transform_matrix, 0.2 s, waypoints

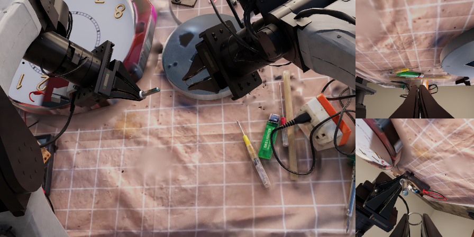R 335 80 162, 6 77 -64, -75 -38 -53, 13. L 349 191 107, -10 -60 -80, 99 -14 -3, 3. Camera 16 -12 692, 43 19 -88, 2 -98 -21
right matrix: 0.654 -0.755 0.055 0.335 -0.509 -0.385 0.770 0.080 -0.560 -0.532 -0.635 0.162; gripper: 0.013
left matrix: 0.092 0.990 -0.103 0.349 0.792 -0.135 -0.596 0.191 -0.604 -0.027 -0.797 0.107; gripper: 0.003

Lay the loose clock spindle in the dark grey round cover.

right matrix: 0.668 -0.742 0.065 0.337 -0.473 -0.355 0.807 0.093 -0.575 -0.569 -0.587 0.167; gripper: 0.000
left matrix: 0.065 0.996 -0.063 0.343 0.766 -0.090 -0.637 0.174 -0.640 -0.007 -0.768 0.122; gripper: 0.000
